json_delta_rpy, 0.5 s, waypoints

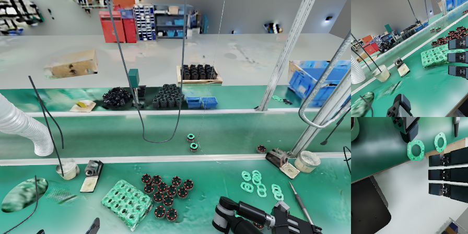R 219 -452 16, -10 3 -99, 88 46 -7, 56, tips -113 -59 135, -118 -123 137, -94 -143 136, -69 -160 129. L 218 409 141, 89 29 -35, 30 -95 -3, 114, tips -111 41 144, -161 174 130, -136 197 130, -109 215 122. Base. Camera 41 2 819, 75 0 -66, 0 -100 0

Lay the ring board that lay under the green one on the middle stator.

{"right": {"position": {"x": 0.1, "y": 0.1, "z": -2.5}, "rotation": {"roll": 0.1, "pitch": -0.1, "yaw": 0.0}, "grip": 0.48, "thumb": {"thumb_x": 0.0, "thumb_y": 0.3, "thumb_z": 0.2}, "index": {"index_x": 0.2, "index_y": 0.3, "index_z": 0.0}, "middle": {"middle_x": 0.1, "middle_y": 0.1, "middle_z": 0.0}, "ring": {"ring_x": 0.3, "ring_y": 0.4, "ring_z": 0.0}}, "left": {"position": {"x": -0.4, "y": -0.1, "z": 0.3}, "rotation": {"roll": -0.1, "pitch": -0.1, "yaw": 0.0}, "thumb": {"thumb_x": -0.2, "thumb_y": 0.1, "thumb_z": 0.0}, "index": {"index_x": 0.2, "index_y": -0.2, "index_z": 0.1}, "middle": {"middle_x": 0.1, "middle_y": -0.1, "middle_z": 0.1}, "ring": {"ring_x": -0.1, "ring_y": 0.1, "ring_z": 0.0}}}
